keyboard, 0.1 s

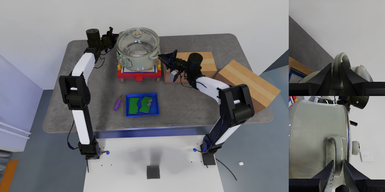R 69 597 554, -87 0 49, 0 -100 0, 12. L -173 611 731, 51 29 81, 40 -91 8, 13. Camera 862, -2 88 47, 100 2 0

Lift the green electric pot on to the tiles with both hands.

R> f2 x12 L> f2 x13
